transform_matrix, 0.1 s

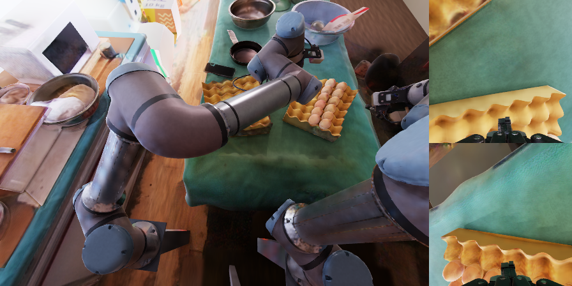R 560 -541 162, 44 5 -90, -82 43 -38, 1. L 684 -267 158, 22 -38 -90, 85 -38 37, 0. Camera 76 -4 740, 44 9 -89, 10 -99 -5
right matrix: -0.369 -0.818 0.442 0.560 -0.899 0.434 0.053 -0.541 -0.235 -0.378 -0.895 0.162; gripper: 0.001
left matrix: 0.484 0.847 0.219 0.684 0.843 -0.384 -0.378 -0.267 -0.236 0.367 -0.900 0.158; gripper: 0.000

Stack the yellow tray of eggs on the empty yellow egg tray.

right matrix: -0.370 -0.818 0.441 0.577 -0.898 0.436 0.055 -0.549 -0.237 -0.376 -0.896 0.111; gripper: 0.000
left matrix: 0.483 0.848 0.221 0.703 0.843 -0.382 -0.379 -0.274 -0.237 0.369 -0.899 0.109
